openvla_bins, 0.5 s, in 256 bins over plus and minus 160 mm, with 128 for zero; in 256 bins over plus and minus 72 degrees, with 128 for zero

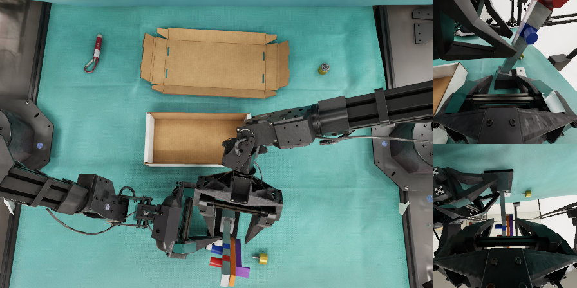R 26 167 553, -14 88 46, 98 17 -4, 60. L 1 167 633, 93 20 32, -16 97 -16, 62. Camera 684, 2 -20 -98

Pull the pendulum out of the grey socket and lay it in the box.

128 139 133 128 129 129 204 132 129 129 128 128 128 212
